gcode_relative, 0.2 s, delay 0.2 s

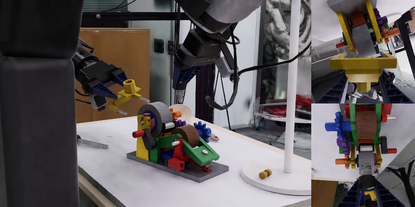R 296 -1 204, -13 47 -87, -96 -28 -1, 26. L 228 179 162, 28 -89 -35, 94 17 30, 50. Camera -261 -909 385, 47 86 -21, 88 -48 0

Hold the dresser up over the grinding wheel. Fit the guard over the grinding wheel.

T1 G91 G1 X0.0 Y0.0 Z0.0 A0.0 B0.0 C0.0 S0.0
T2 G91 G1 X3.9 Y-2.7 Z-2.1 A-2.5 B3.7 C1.1 S8.5
